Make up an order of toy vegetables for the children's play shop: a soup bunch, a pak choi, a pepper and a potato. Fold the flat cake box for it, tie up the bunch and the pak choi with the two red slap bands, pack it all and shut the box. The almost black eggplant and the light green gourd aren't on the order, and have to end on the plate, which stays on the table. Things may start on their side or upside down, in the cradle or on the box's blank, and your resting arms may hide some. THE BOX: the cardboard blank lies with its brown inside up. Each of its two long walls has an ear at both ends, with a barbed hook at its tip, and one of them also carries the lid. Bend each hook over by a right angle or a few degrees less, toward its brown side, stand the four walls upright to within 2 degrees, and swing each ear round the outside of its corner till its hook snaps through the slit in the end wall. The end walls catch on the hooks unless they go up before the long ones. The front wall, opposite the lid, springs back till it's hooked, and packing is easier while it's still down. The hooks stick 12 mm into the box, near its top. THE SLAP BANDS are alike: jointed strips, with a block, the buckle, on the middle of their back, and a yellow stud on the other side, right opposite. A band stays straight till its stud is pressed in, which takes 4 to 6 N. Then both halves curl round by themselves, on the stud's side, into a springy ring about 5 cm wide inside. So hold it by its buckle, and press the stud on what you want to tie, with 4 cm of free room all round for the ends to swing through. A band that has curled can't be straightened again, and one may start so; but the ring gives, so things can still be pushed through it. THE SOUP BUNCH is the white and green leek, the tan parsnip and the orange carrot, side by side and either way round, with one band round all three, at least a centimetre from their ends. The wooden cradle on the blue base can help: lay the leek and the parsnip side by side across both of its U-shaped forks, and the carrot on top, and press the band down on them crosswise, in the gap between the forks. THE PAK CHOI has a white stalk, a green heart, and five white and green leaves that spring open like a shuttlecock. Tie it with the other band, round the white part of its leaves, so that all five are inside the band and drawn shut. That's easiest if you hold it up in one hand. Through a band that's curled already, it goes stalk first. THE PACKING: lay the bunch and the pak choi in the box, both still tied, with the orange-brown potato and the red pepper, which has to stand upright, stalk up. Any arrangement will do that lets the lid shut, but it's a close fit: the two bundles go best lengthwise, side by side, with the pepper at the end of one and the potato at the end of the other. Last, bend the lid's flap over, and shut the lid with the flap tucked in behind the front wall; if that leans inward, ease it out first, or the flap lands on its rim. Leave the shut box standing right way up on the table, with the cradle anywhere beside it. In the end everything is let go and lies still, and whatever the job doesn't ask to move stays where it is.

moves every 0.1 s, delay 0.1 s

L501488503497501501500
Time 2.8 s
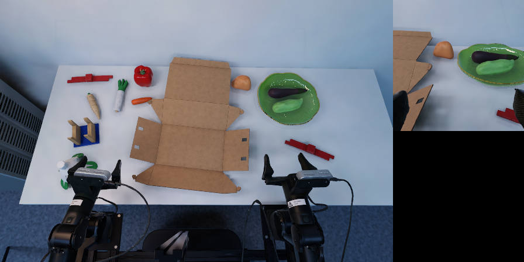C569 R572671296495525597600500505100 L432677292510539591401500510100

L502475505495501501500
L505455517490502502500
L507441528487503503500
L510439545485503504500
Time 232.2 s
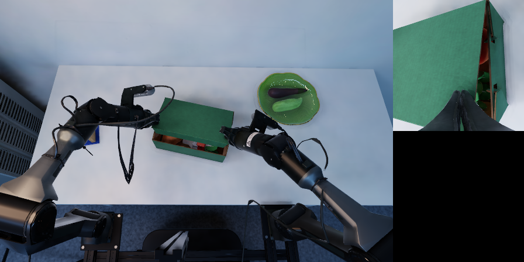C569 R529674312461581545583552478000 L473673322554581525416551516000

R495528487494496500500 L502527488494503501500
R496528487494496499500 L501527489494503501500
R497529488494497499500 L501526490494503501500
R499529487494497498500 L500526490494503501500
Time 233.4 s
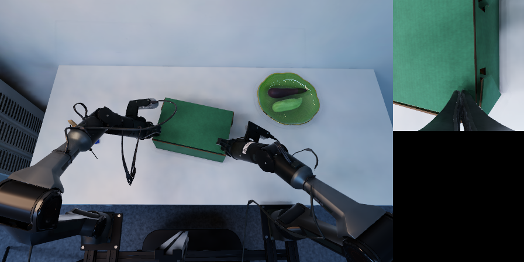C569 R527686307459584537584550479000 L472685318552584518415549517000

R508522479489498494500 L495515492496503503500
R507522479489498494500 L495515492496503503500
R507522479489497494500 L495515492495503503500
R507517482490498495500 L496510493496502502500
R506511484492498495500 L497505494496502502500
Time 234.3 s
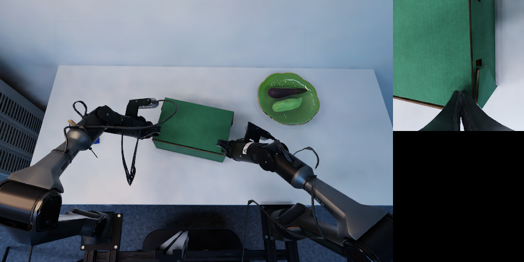C569 R527684305460586532585548478000 L472682318552584516415549517000

R508464512506502503514 L494467504502497497514
R520466508505502502509 L482468502503497498509
R532473501502500500519 L469473499503496501519
R537477496500499500512 L462478497503496502513
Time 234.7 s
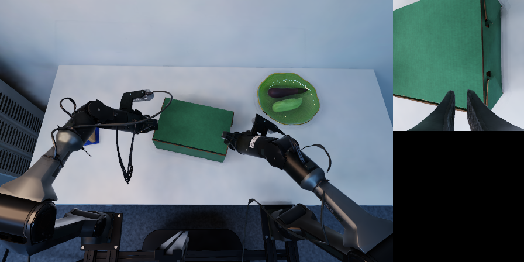C569 R533673309459582539583552479015 L468672319553582522415551516014

R537480494499498500508 L461481496503497503508
R524486494 L473488497
R520488494500497500513 L476490496502500502513
R519488495500498501513 L478490497502500501513
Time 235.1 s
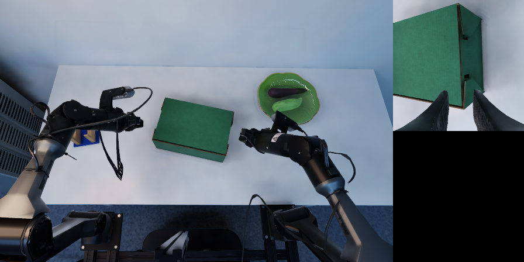C569 R543669308459583538583551479028 L458667318550582527414548513027

R520487496500499501507 L477489497502500501507
R516488496 L480491497502500501500
R512490496 L484492498
R508492496 L489493499501500501500
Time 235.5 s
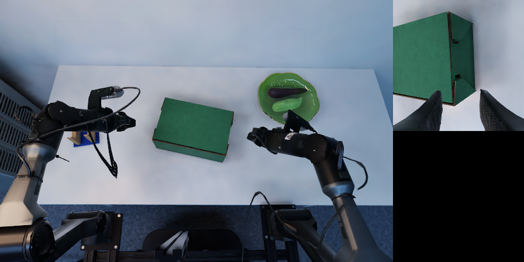C569 R550666307459582539583552478034 L451664317549582530413547513034

R506493497500498500506 L491494499501501501506
R505493497500498500506 L491494499501501501506
R506493498 L490495499
R506493498 L491495498501500501500
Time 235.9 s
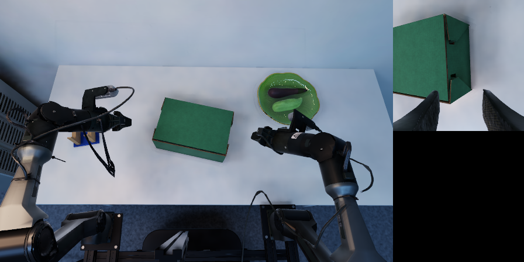C569 R552665307459583538583551478040 L449663317548582531412546513039

R506493497 L491495498
R504494497 L493495499
R501495498 L495497499
R499495498 L497498499
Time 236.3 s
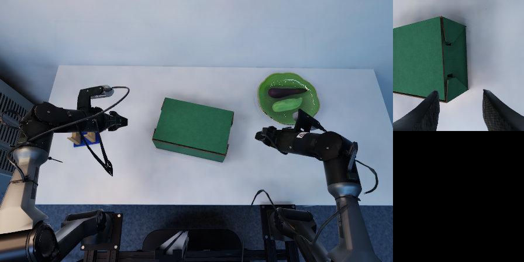C569 R555664306459583538583551479040 L447662317547582532412546513039

R498496499 L498498499
R498496499 L499498499
R498496499
R498496499
R497496499
R497497499
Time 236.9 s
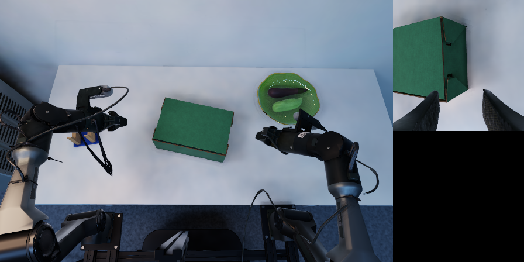C569 R555663306459583538583551479040 L447661317547582532412546513039

R498497499
R498498499
R498498499
R498498499
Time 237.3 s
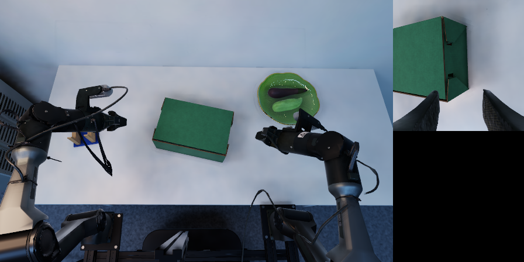C569 R554663306458583538583552479040 L446661317548582532412546514039

R498498499
R498498499
R498498499
R498498499
R499498499
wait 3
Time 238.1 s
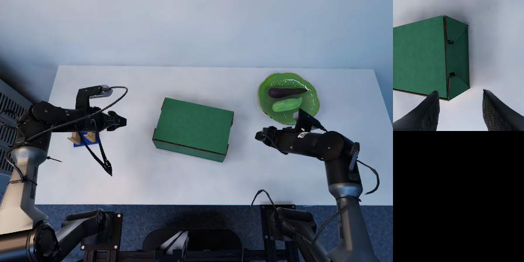C569 R554663306458582538583552480040 L446661317548582532412546514039

hold
hold
hold
hold
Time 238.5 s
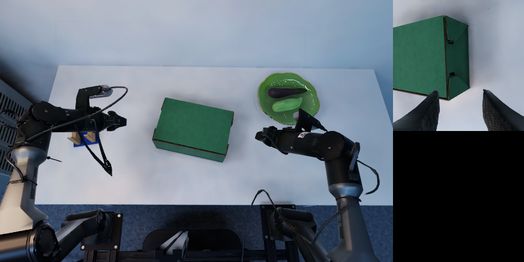C569 R554663306458582538583552480040 L446661317548582532412546514039

hold
hold
hold
hold
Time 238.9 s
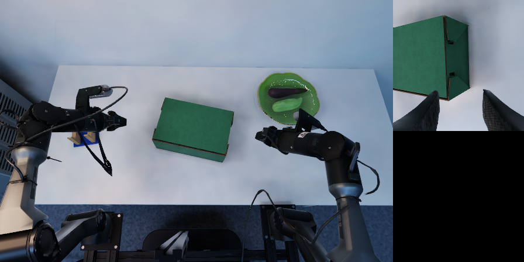C569 R554663306458582538583552480040 L446661317548582532412546514039

hold
hold
hold
hold
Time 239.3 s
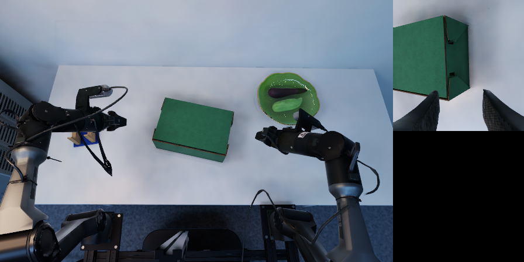C569 R554663306458582538583552480040 L446661317548582532412546514039

done
